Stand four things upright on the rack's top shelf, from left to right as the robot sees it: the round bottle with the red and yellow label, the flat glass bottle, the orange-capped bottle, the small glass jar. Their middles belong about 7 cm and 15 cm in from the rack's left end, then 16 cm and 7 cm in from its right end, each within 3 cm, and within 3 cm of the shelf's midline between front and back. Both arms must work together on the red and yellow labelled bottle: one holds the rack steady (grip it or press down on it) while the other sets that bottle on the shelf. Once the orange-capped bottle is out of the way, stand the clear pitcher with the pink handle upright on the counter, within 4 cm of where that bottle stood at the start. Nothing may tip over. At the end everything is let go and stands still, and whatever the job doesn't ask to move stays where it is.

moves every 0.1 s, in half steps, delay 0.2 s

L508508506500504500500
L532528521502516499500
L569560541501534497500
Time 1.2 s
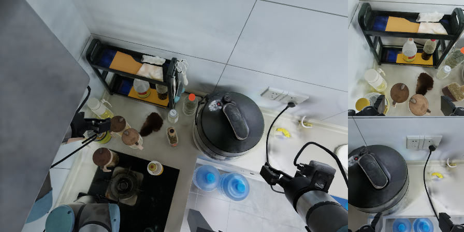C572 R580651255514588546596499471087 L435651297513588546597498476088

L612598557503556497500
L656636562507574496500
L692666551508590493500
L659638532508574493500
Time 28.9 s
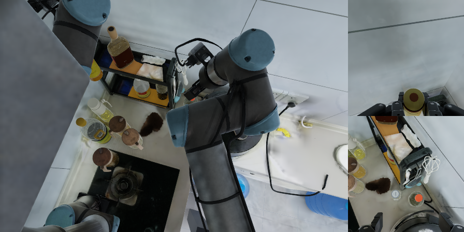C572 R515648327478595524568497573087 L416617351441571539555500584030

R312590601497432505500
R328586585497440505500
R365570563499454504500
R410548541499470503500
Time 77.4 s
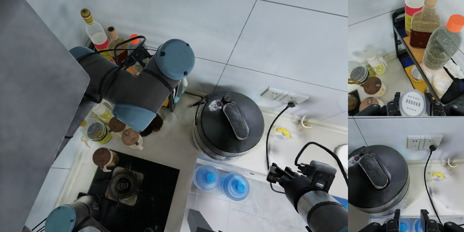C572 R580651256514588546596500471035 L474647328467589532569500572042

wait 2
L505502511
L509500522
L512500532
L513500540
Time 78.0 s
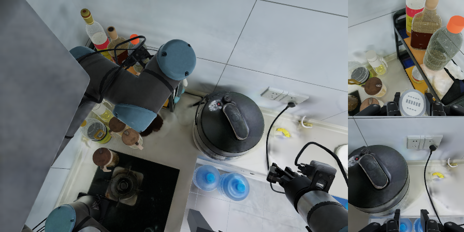C572 R580651256514588546596500471035 L474647328466588532569500572042

L512500544
L512500546
L512500546
L512498546
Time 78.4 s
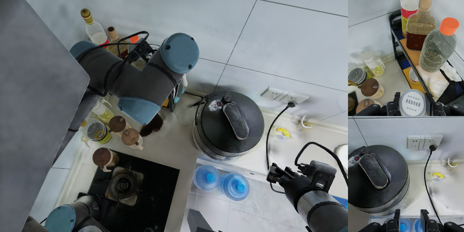C572 R580651256514588546596500471035 L475647332466588532569500572042

L513498548
L513498548
L515500548
L515500548
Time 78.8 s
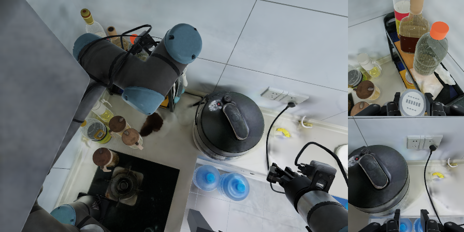C572 R580651256514588546596500471035 L477647338465588532569500572042

L515500548
L513500548
L513500548
L513500548
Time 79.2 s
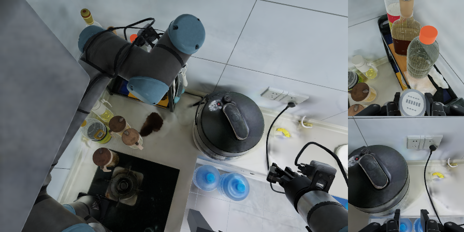C572 R580651256514588546596500471035 L479647343465588532569500572042

L513500548
L514500546
L514500546
L512500546
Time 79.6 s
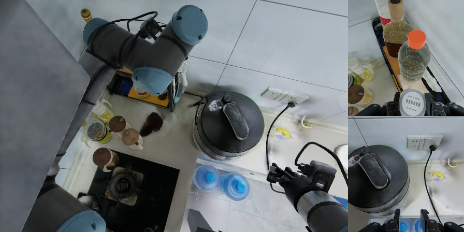C572 R580651256514588546596500471035 L481647349465588532569500572042

L512504546
L512508546
L512516544
L511522541
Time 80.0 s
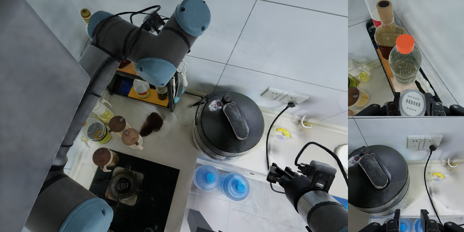C572 R580651256514588546596500471035 L483647354465588532569500572042

L508530533
L506536527
L504538520
L502540512
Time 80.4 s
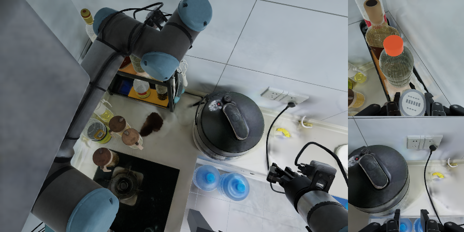C572 R580651256514588546596500471035 L484649359465588532569501572042

L500540508
L499536504
L499528503
L498522501
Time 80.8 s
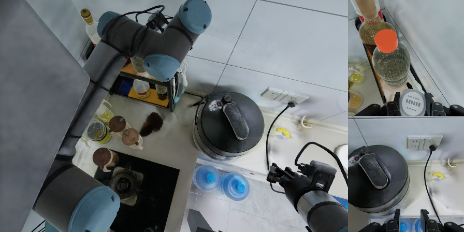C572 R580651256514588546596500471035 L485654361465588532569500572042

L498514501
L498508501
L498504501499500498521
L497502499499500498521
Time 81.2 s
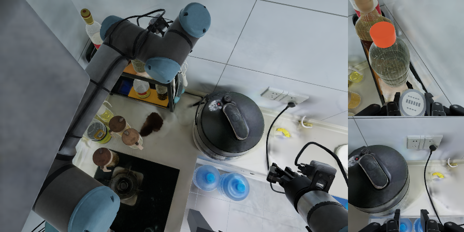C572 R580651256514588546596500471035 L485657361465588532569501572042

L497500499499500498521
L497498499500500500521
L503490495500500500515
L506482494
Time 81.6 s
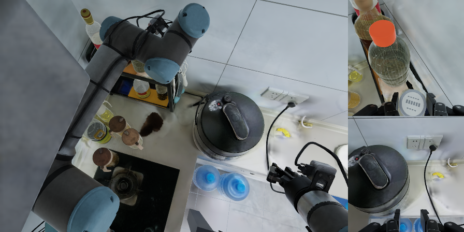C572 R580651256514588546596500471035 L485657361466588532569500572055

L512472490
L515464487
L519462486
L519462486
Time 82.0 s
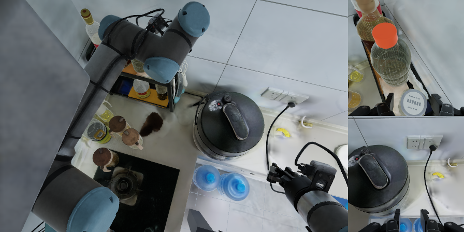C572 R580651256514588546596500471035 L485655360466588532569500572063

L519460486
L519460486
L518460484
L517460482
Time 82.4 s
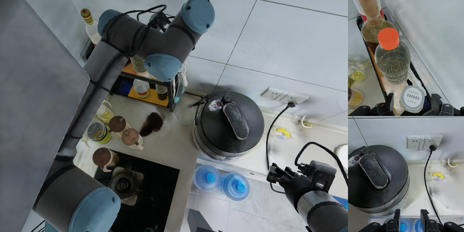C572 R580651256514588546596500471035 L487650359466588532569500572063

L514462479
L512462477
L509464474
L506466471
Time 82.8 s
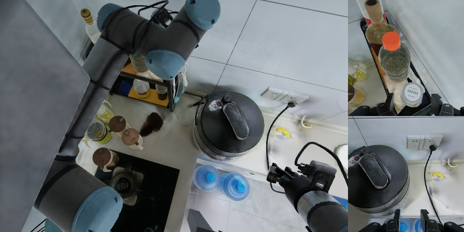C572 R580651256514588546596500471035 L488645356466588532569500572063

L502468468
L500468466
L497466463
L495466464
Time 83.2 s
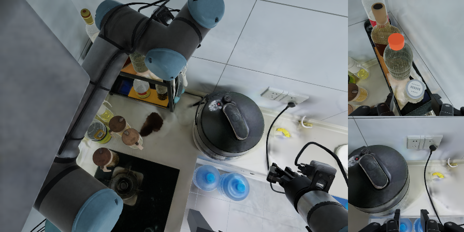C572 R580651256514588546596500471035 L489642353466588532569501572063

L495474472
L498482480
L498490488
L500496494
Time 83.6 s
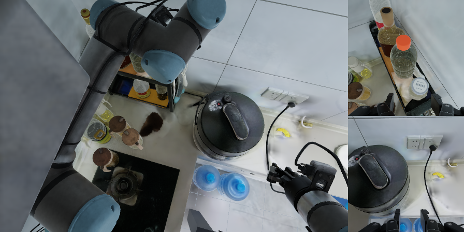C572 R580651256514588546596500471035 L488638349466588532569500572063

L501498496
hold
hold
hold
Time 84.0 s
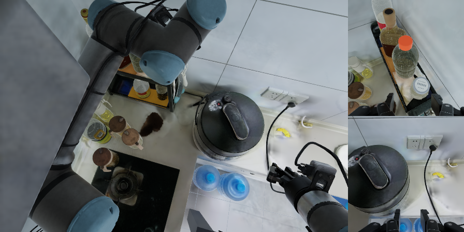C572 R580651256514588546596500471035 L488637348466588532569500572063

L501504497
L505514494
L507528487
L509548476503500501500
L511568463
L511588448503500503500
L509610434504500505500
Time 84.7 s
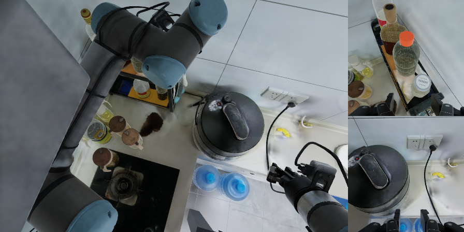C572 R580651256514588546596500471035 L489640347466588532569501572063

L503628417504500505500
L496646401504502507500
L485662385506502506500
L474674370506502506500
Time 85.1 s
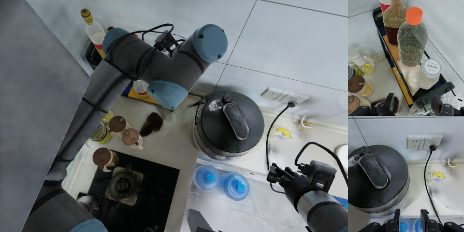C572 R580651256514588546596500471035 L490652339464587533569501572063

L459682356506502506500
L445686345506502506500
L430686337506502506500
L419684335506502506500
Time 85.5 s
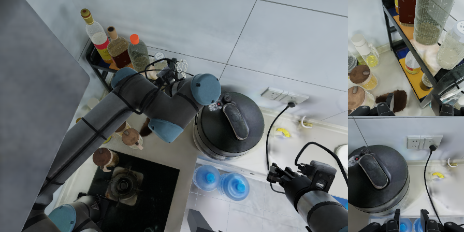C572 R580651256514588546596500471035 L488672324462585536570501572063

L409676336506502505500
L402666340506502505500
L400652349506502505500
L403634363506502505500
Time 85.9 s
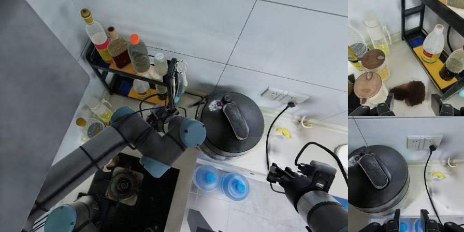C572 R580651256514588546596500471035 L479694305460583538570501571063

L410614381505502503500
L424590404
L442566430
L463542455
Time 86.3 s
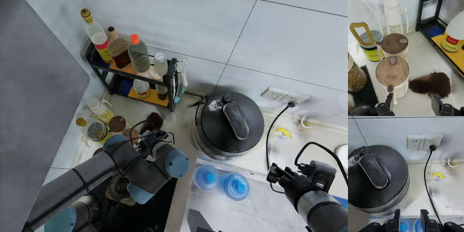C572 R580651256514588546596500471035 L467711288459582540571501571063

L480524475
L489512487
L496506493
L497502497
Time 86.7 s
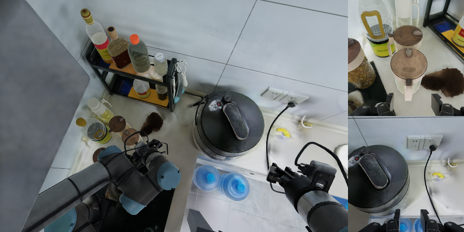C572 R580651256514588546596500471035 L462717281459581541571500570063

L499502498
hold
hold
hold
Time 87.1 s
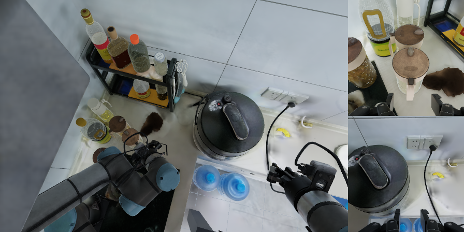C572 R580651256514588546596500471035 L462717280459581541571500570063

L495510504501500502484
L488518508501500502484
L483528512501500502484
L478534515
L476538518
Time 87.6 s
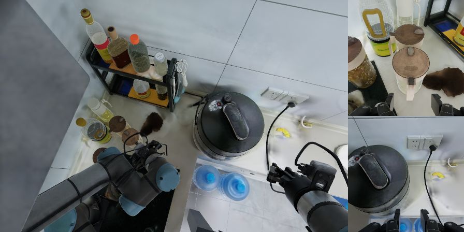C572 R580651256514588546596500471035 L461718281459581542571500570055

L476538518
L476540518
L476538518
L481530514
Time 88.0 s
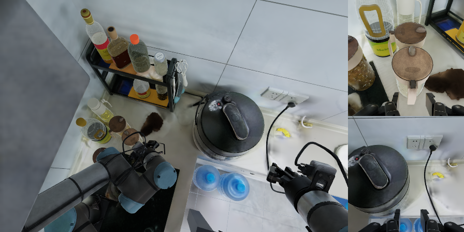C572 R580651256514588546596500471035 L459722283458581542571500570046

L484530516
L486528515
L487522512
L488520510
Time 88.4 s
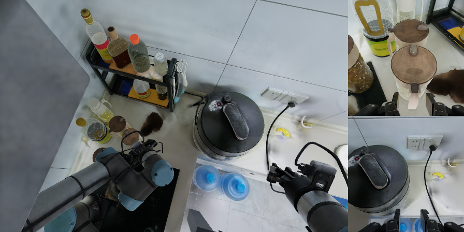C572 R580651256514588546596500471035 L456726284458581542571500570046

L488518510
L492514507500500500460
L494510506500500500460
L497506503500500500460
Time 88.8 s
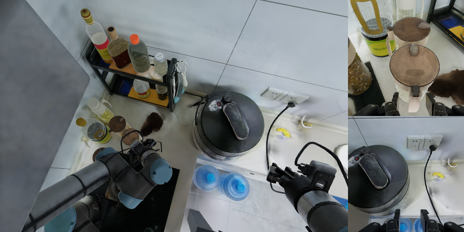C572 R580651256514588546596500471035 L455729286458581542571500570046

L497504503
L499504503500500500470
L498502501500500500481
L498504501500500500481
